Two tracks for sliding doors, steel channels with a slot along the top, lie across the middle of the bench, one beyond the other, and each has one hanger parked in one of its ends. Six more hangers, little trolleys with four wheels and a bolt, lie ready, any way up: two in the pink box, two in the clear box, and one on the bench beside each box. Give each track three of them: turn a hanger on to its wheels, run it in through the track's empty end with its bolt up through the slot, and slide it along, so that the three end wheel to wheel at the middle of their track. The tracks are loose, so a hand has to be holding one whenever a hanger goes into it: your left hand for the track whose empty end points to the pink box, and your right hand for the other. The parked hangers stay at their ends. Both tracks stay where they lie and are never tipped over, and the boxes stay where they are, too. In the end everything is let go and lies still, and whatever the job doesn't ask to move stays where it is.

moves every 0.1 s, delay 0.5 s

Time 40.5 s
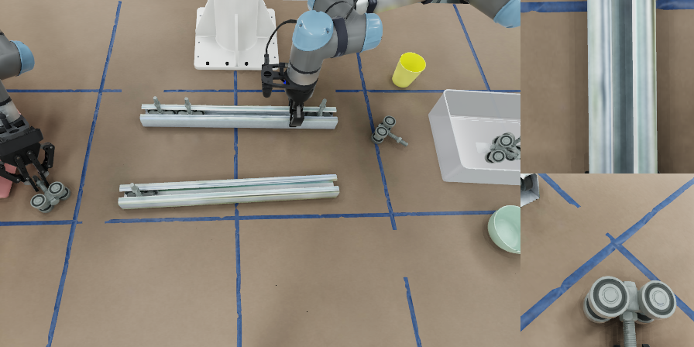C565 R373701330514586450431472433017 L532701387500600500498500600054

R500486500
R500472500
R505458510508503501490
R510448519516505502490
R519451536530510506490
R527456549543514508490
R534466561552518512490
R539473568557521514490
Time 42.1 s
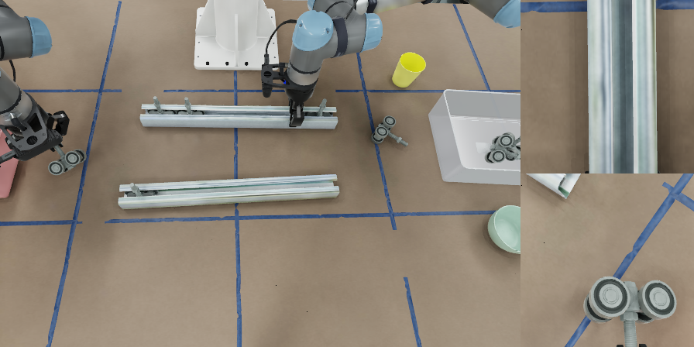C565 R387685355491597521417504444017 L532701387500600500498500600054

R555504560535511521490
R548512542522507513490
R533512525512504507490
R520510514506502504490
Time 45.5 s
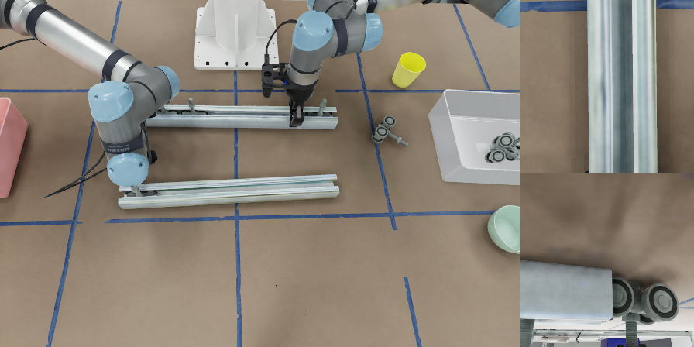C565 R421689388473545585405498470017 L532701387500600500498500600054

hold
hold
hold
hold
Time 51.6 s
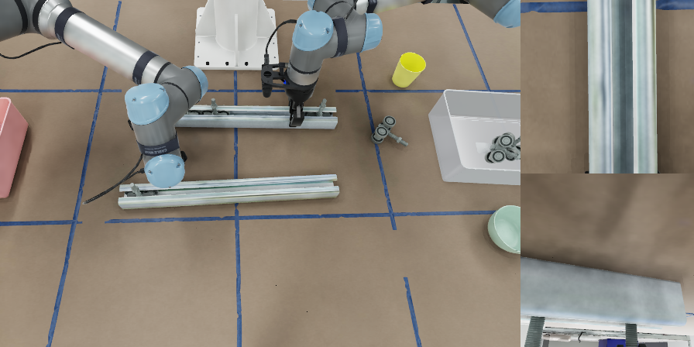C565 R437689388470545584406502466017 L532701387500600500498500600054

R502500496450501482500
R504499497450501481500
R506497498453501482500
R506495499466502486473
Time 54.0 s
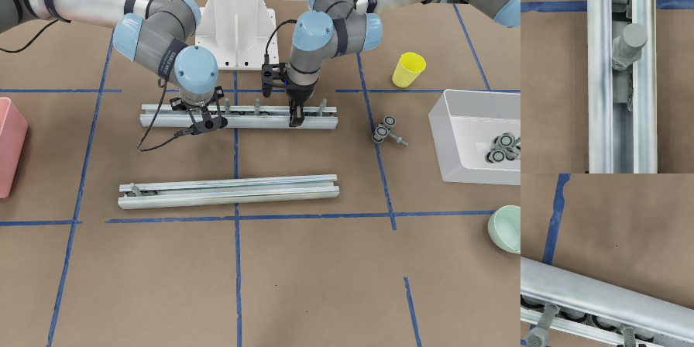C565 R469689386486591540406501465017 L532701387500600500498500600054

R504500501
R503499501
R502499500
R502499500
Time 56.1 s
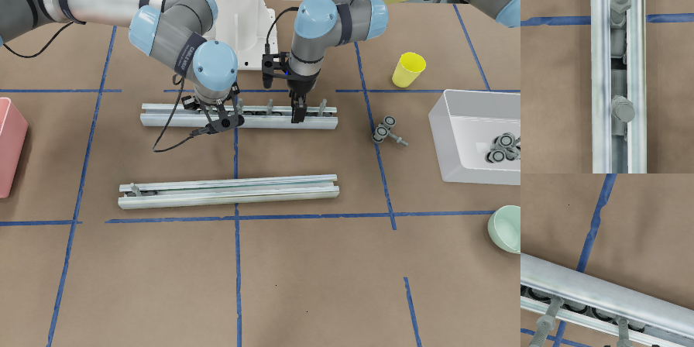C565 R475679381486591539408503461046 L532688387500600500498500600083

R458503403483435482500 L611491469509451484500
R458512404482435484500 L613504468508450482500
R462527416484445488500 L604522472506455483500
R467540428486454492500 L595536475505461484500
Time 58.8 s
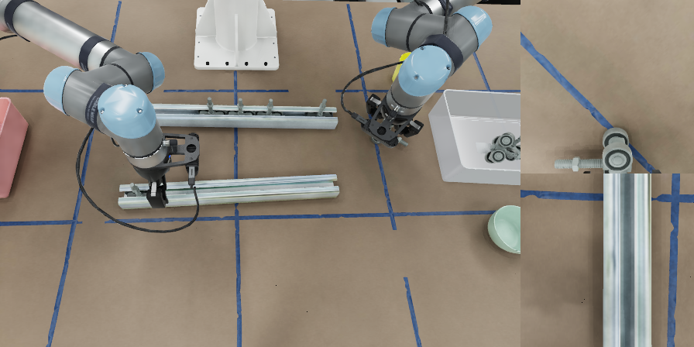C565 R453691326499600500508500400083 L592687372519595525421500562056

R502504500500500499460 L502512504500501500485
R502501500500500499460 L501507503500501500460
L500503502500500500460
R501499500500500500460 L500502501500500500460
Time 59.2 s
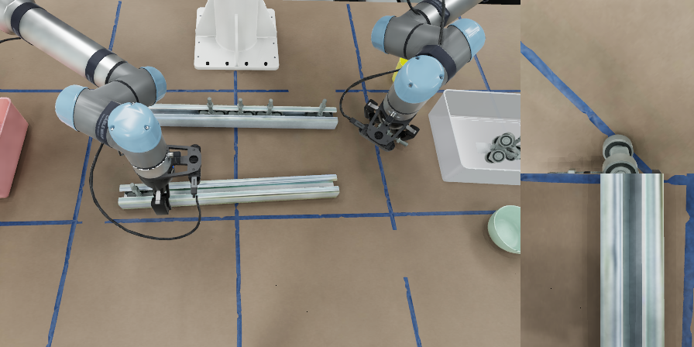C565 R453700326499600500508500400083 L594694373519595525421500562056

R501499500500500500460 L500501501500500500460
R500499500500500500460 L500501501500500500465
R500499500500500500460 L500498501500500500465
R500499500500500500460 L500498501500500500465
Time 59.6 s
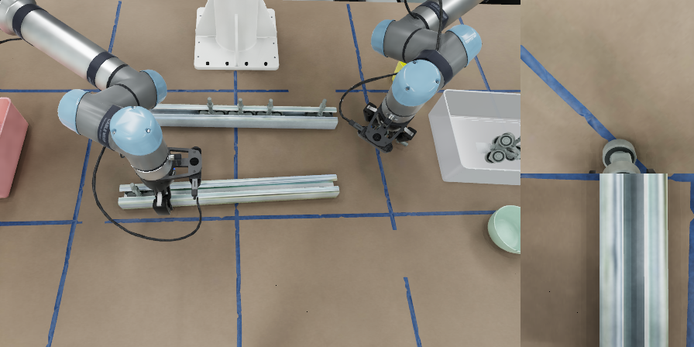C565 R453702326500600500508500400062 L594697374519595524422500562041

L500498501
L500498500
hold
hold
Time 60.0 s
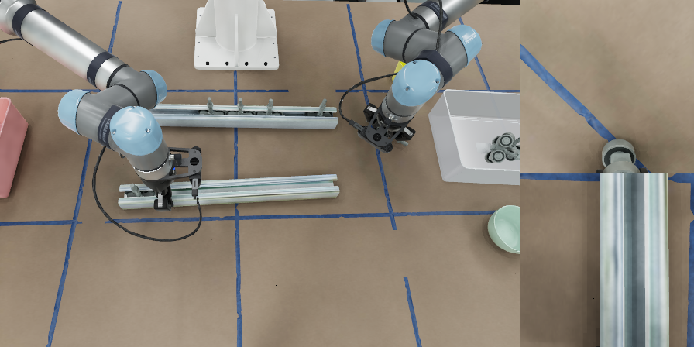C565 R453702326500600500508500400054 L594697374519595524422500562035

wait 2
L500489500500502500490
L500479500
L497472500498516503490
L495468500497529505490
L490472500496544507490
L484477501496555507490
L478485503496562506490
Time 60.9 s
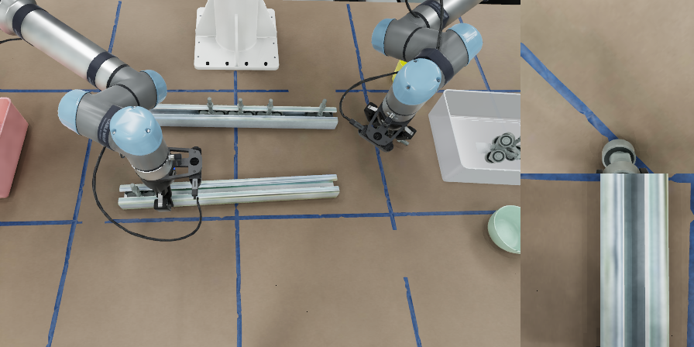C565 R453702326500600500507500400054 L594695374519595524422500563035

L474491503496566505490
L472496503496568502490
L471500503496569500490
L471505503497569497490
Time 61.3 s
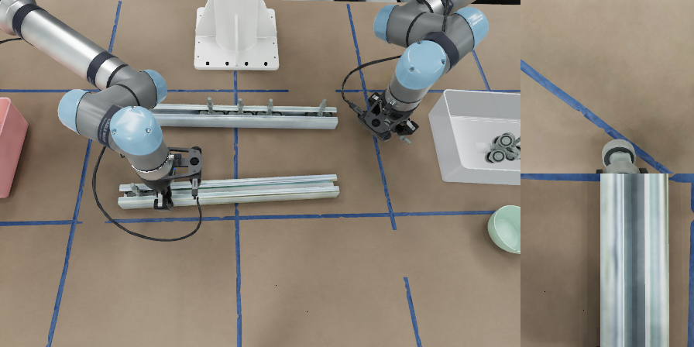C565 R453702327500600500507500400054 L593688374520597517440498580035

L471508503497569494490
L474514503497564492490
L476518502497559491490
L481521502498544493490
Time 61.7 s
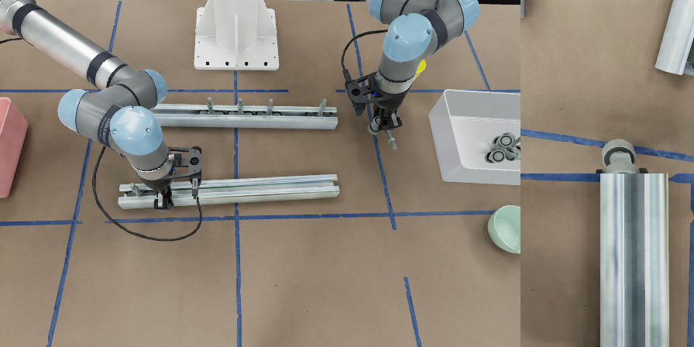C565 R453702326500600500508500400054 L587686375522598502491500600035

L486523502499531495490
L491524502499518497490
L495524502500510498490
L497519501500505499521
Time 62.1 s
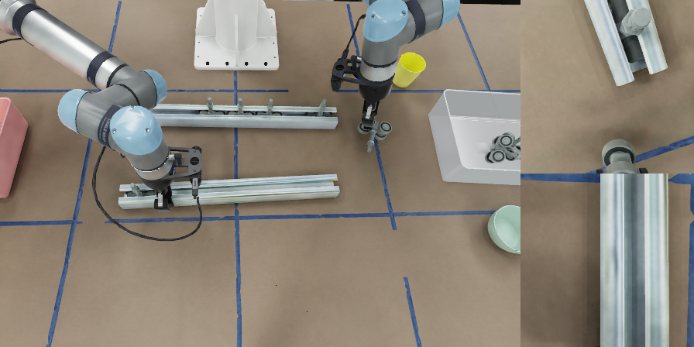C565 R453701326500600500508500400054 L580688375523596487546502589035

L498513501500502499521
L499508501500501500521
L499505501500500500521
L496491503500500500521
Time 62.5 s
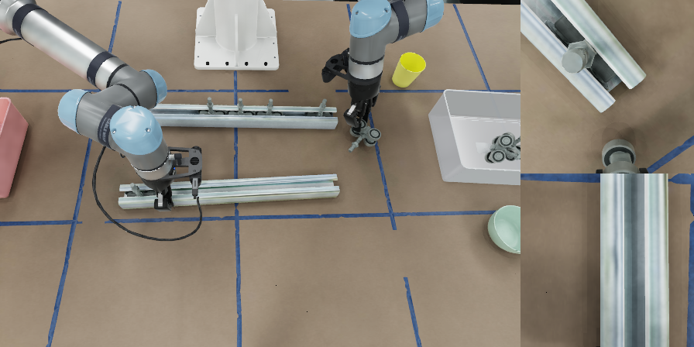C565 R453701326500600500508500400054 L577693375522595480566501575035

L493477506500500500505
L492460507505506497483
L490447507510512495483
L490445500520524491483
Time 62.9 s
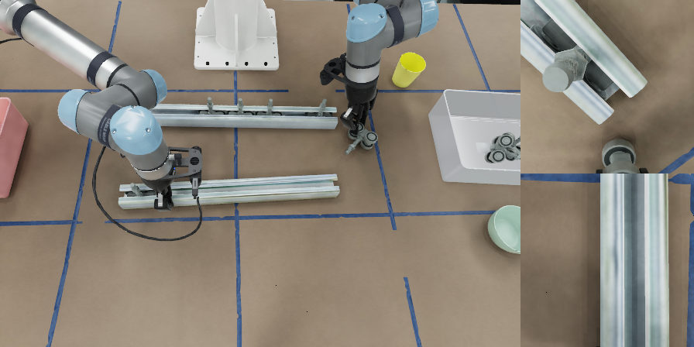C565 R453701326500600500508500400054 L577695375523595479567500574051

L490447491529534489490
L487458480537542489492
L484467470542547489500
L482479463546549492500
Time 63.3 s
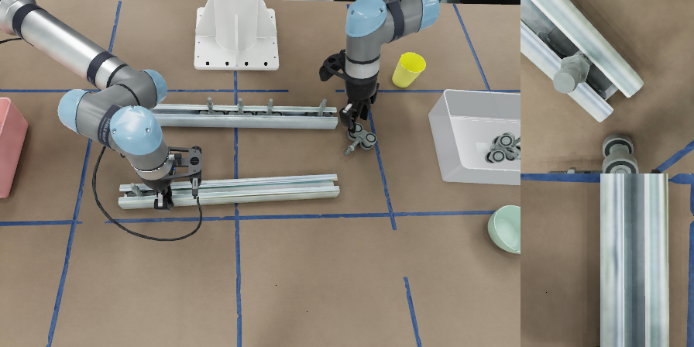C565 R453701326500600500508500400054 L575690377523595480569498572056

L480486458548549495500
L479492456550549499500
L479497454551548502500
L479506456552547505500
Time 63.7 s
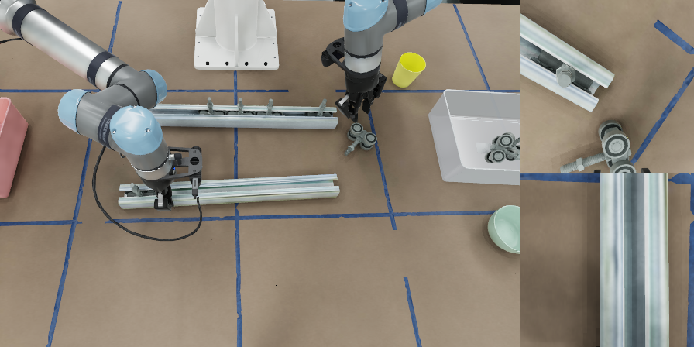C565 R453701326500600500508500400054 L573678374529595496585475546038

L481513459554546508500
L486526470552543511500
L492537481551539512500
L500540494539529511500
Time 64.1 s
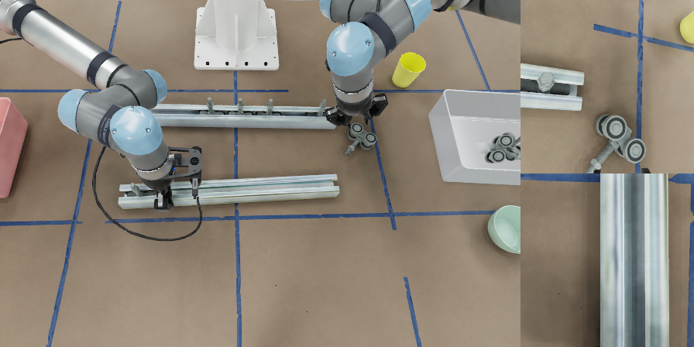C565 R453702326500600500508500400054 L568676364538590520592462496038

L506539503528520508500
L507529506517511505500
L504520507510506503500
L502511505505503502500
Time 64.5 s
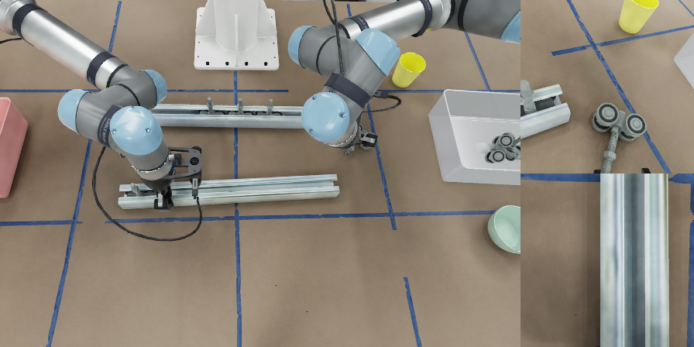C565 R453702326500600500508500400054 L564680355545579542583480449038

L500506503
L499503502
L499502501
hold
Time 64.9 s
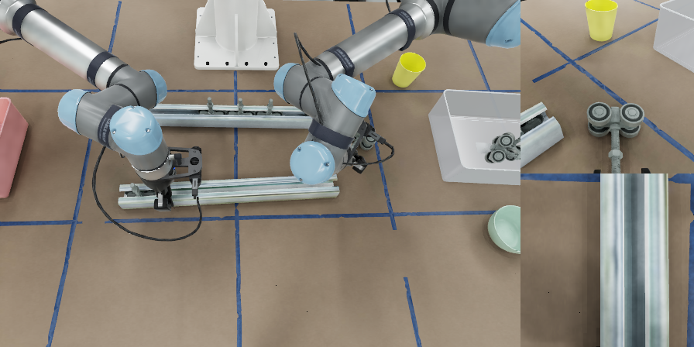C565 R453702326500600500508500400054 L566689355548571551575498433038

hold
hold
hold
hold
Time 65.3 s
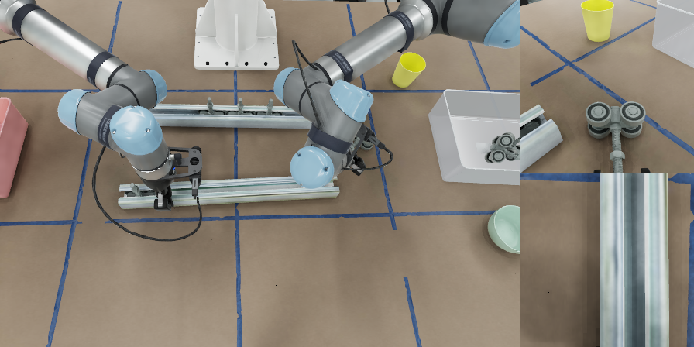C565 R453702326500600500508500400054 L566690356548571552574500432038

L505506505
L511513511
L516520515
L519524519
L519524518
L517522517
L516520516
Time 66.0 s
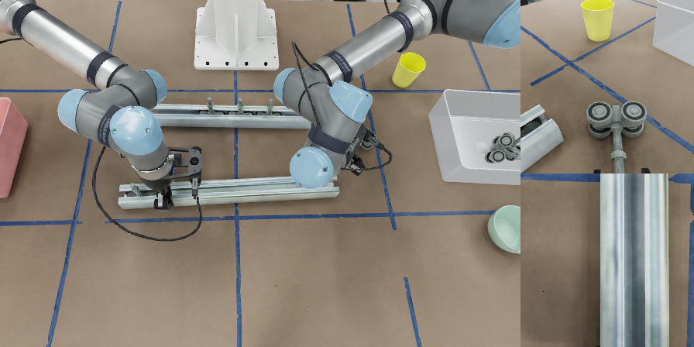C565 R453702326500600500508500400054 L566691357548571552574500432038

L514519514
L510513510500499499484
L507508506500499499484
L504504503500499500461
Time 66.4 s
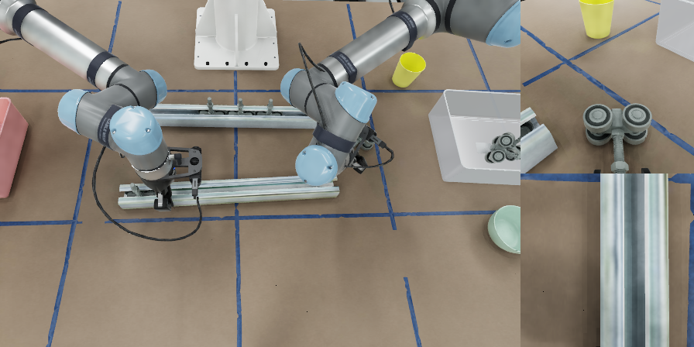C565 R453702326500600500508500400054 L571696361548571552574500432038

L502501502500500500461
L502500501500500500471
L502500501500500500477
L501500501500500500483
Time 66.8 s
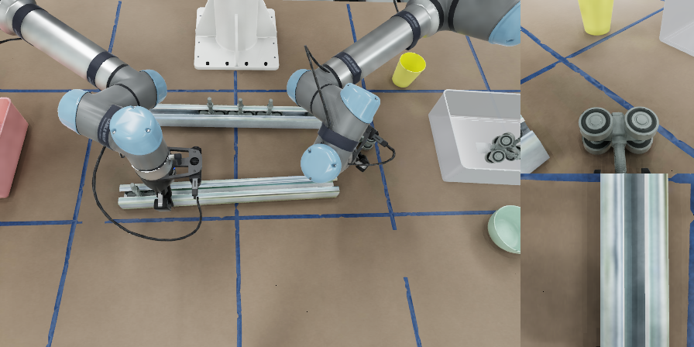C565 R453702326500600500508500400054 L573700364548571552574500433038

L501500500500500500483
L501500500500500500483
hold
hold
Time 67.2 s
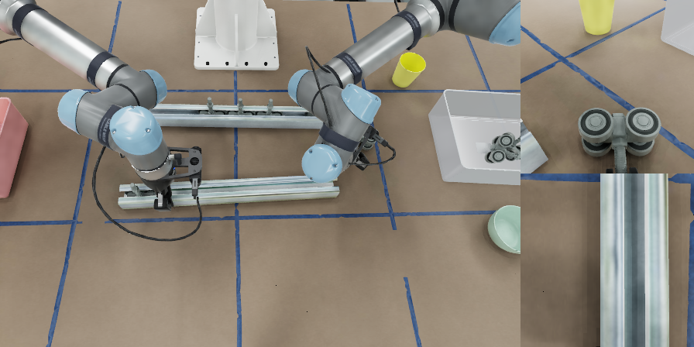C565 R453702326500600500508500400054 L574701364547571552574500433017

L500487500498499500490
L500475499496499500490
L501466494482495501490
L503461487468492502490
L504464478453487505490
L505468470442483508490
L505473464437480512490
L505476461434478516490
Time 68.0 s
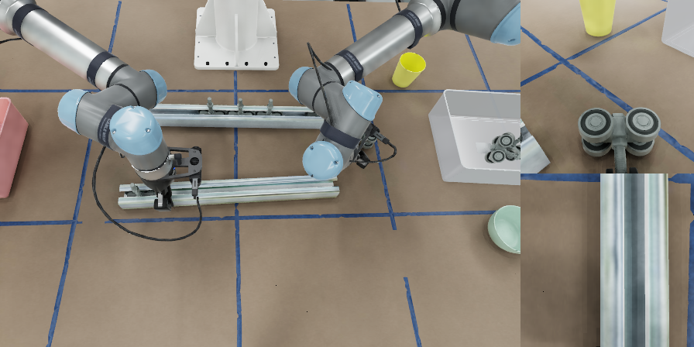C565 R453702326500600500508500400054 L574697364547572551574499433017

L503479460434476520490
L503479459434476524490
L503479458435476528490
L503478458436477532490
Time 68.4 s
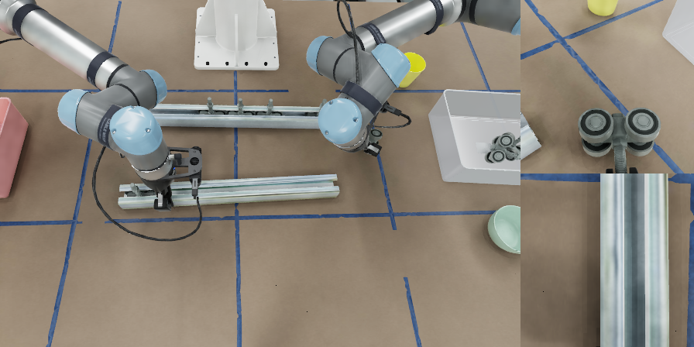C565 R453702326500600500508500400054 L575690359540588523581477446017

L500482458442480532490
L498487458448483531490
L492498467463488524490
L489509475475492517490
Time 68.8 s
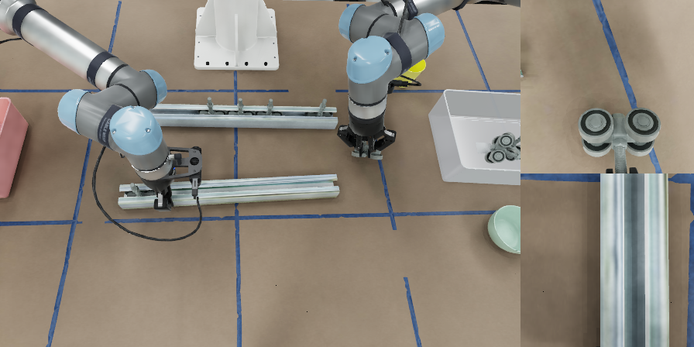C565 R453702326500600500508500400054 L577686349526594477593469478017

L490511485486495510490
L492509491493497505490
L494506495496499503490
L496503497
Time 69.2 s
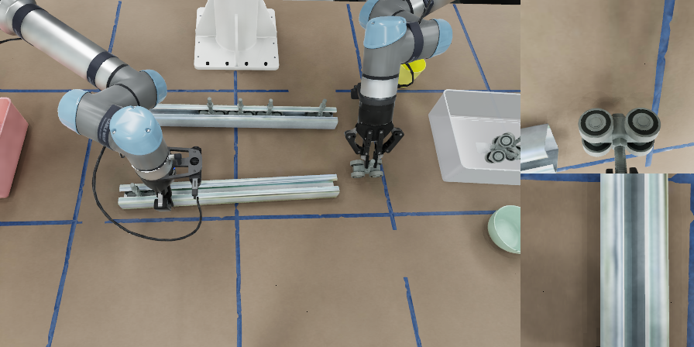C565 R453702326500600500508500400054 L577683338510578439599490503017

L498502498
L498501499
hold
hold
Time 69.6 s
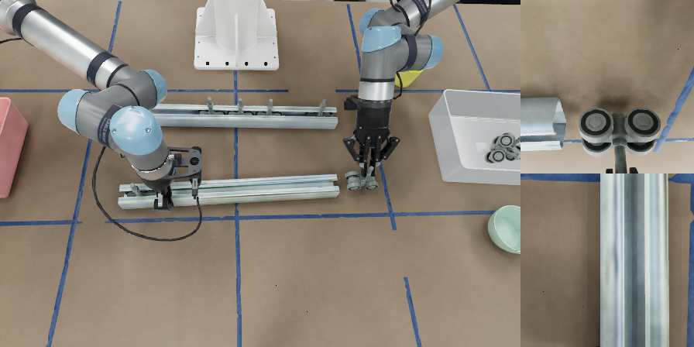C565 R453702326500600500508500400054 L575685335506571430600499508017

hold
hold
hold
hold
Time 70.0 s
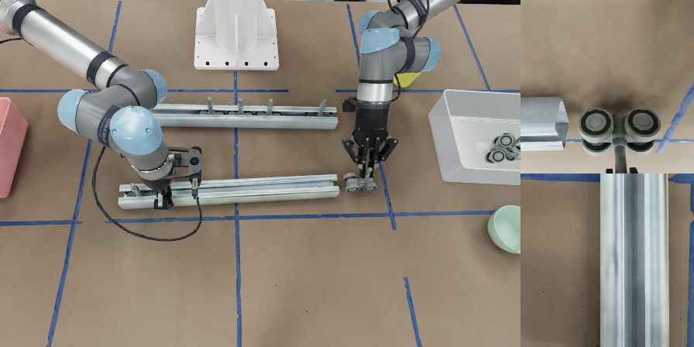C565 R453702326500600500508500400054 L574686335506571430600500508017

L496504499501500500490
L492508498
L486509497502500500490
L482510496
L479507497
L477505497
L474503498
L471502498
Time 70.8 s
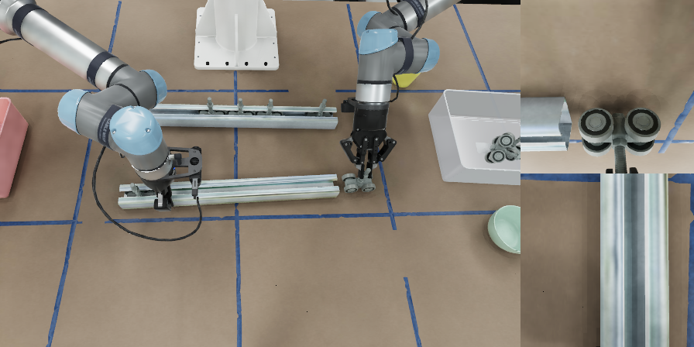C565 R453702326500600500508500400054 L573687334505571430600500508017

L466501497
L462501497
L459500496
L456500496
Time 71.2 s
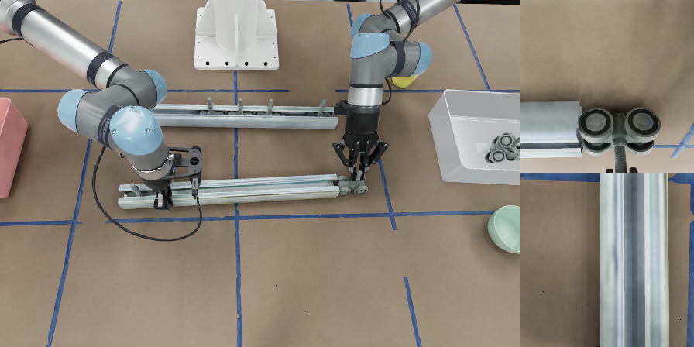C565 R453702326500600500508500400054 L568688334505572431600500508017

L458500496
L460500497
L470500498
L480500499
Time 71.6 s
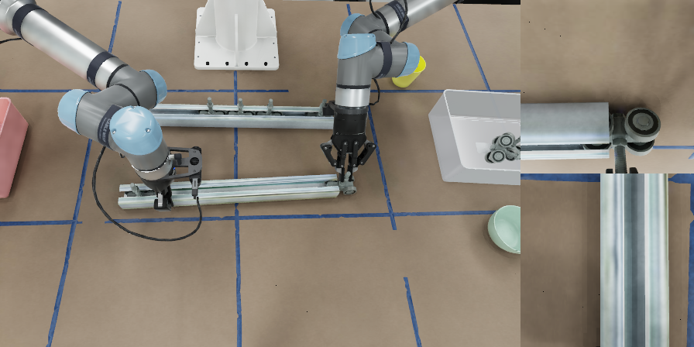C565 R453702326500600500508500400054 L559689333505572431600500508017

L489501499
L495501500
L498501500
hold
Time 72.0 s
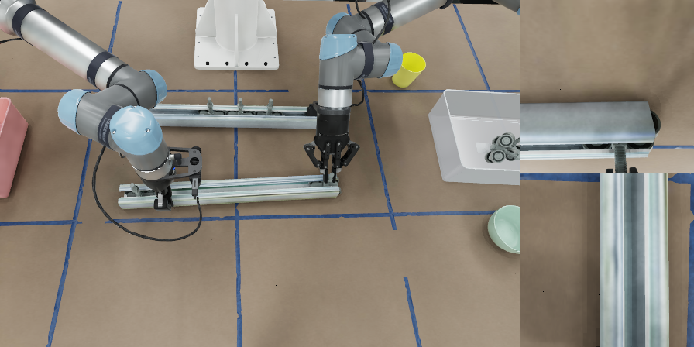C565 R453702326500600500508500400054 L549688332505572431600500508017

hold
hold
hold
L501500500500500500522
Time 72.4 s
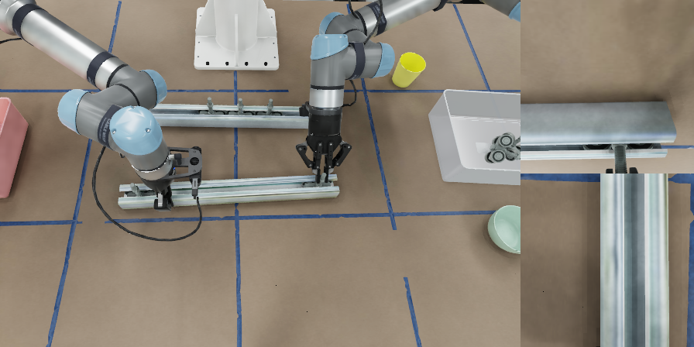C565 R453702326500600500508500400054 L547689332505572431600500508017

L501500500500500500522
L500490509500500500522
L499480518500500500522
L508469526501500500519
L516460531
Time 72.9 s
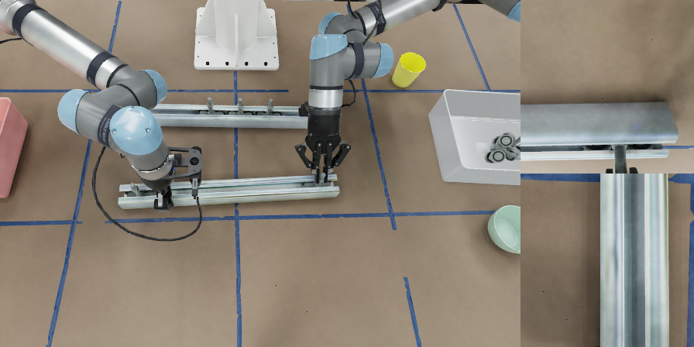C565 R453702326500600500508500400054 L546689332505572431600500508017

L540457528506502498517
L561455524511504496517
L581459519518508493517
L596463516524510491517
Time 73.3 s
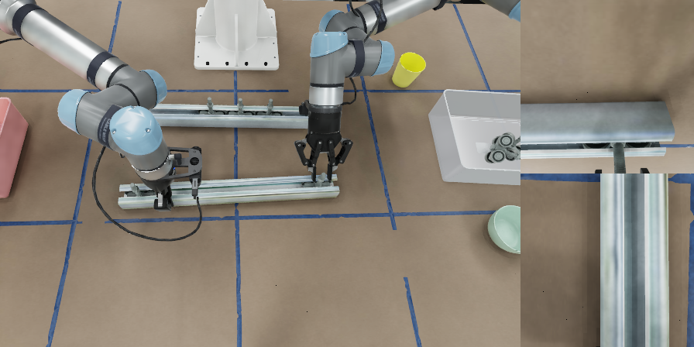C565 R453702326500600500508500400054 L547686334506572431600500508039

L604469515528513490507
L609475515531514489500
L611481516533515490500
L613485516533516491500
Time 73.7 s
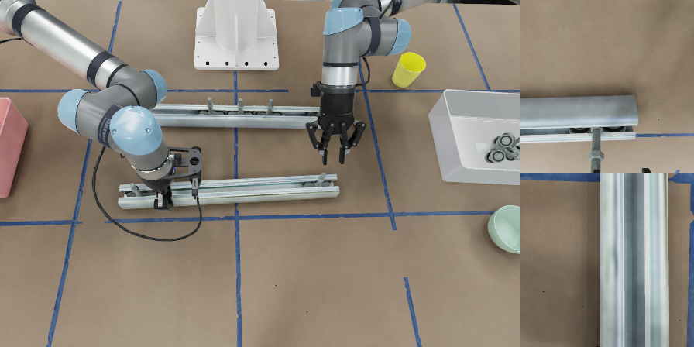C565 R453702326500600500508500400054 L557676341506576435600497506048

L613490516534517493500
L614493516534517494500
L615496516534517495500
L615498516534517496500
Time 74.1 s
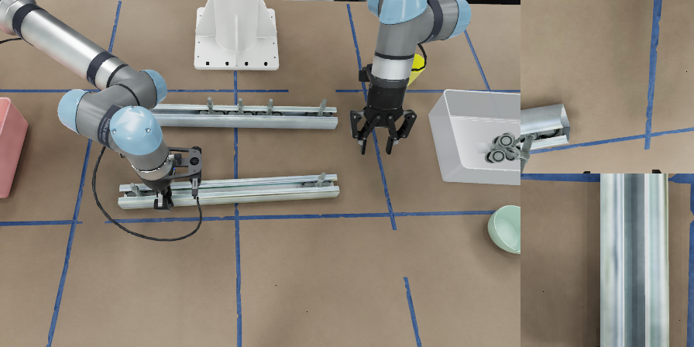C565 R453702326500600500508500400054 L582670344508588454599488493056

L614501516532516498500
L614504516530515499500
L613510515523512501500
L612515514517509501500
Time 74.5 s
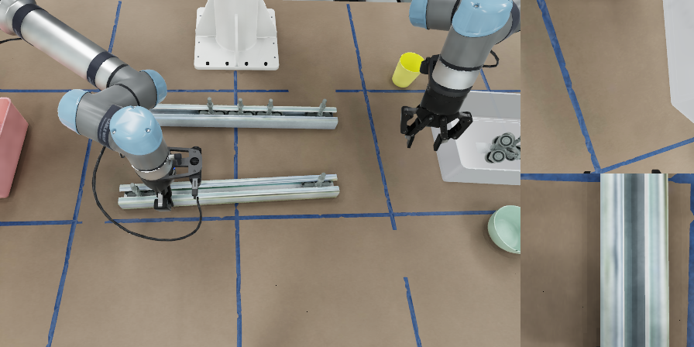C565 R453702326500600500508500400054 L606668347510596476596485478056

L603521512511505501500
L594525511506503501500
L571529510503501501500
L551532508
